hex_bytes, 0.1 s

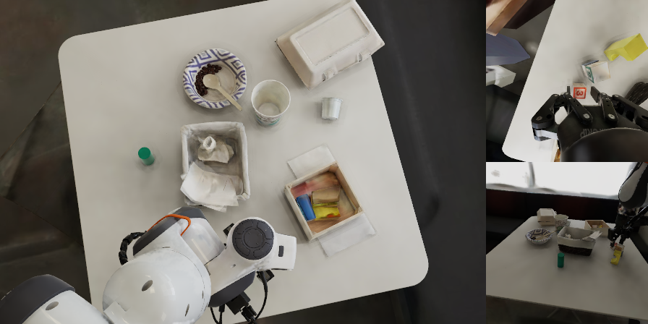R 12 1277 103, -2 100 0, -62 -1 78, 54. Camera 1311, 0 97 24, 100 0 0

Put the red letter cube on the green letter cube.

80680181B800800800640
